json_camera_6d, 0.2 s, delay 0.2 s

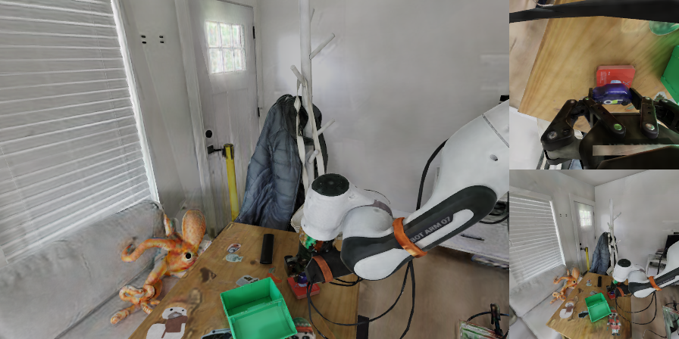R 145 292 768, -1 78 62, -97 16 -21, 67. Camera 597, -6 -93 -36
{"arm": {"position": [0.145, 0.292, 0.768], "rotation": [0.259, 0.602, -0.755, -0.966, 0.157, -0.206], "gripper": 0.067}}

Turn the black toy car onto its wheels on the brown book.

{"arm": {"position": [0.139, 0.290, 0.765], "rotation": [0.256, 0.272, -0.927, -0.964, 0.149, -0.222], "gripper": 0.027}}
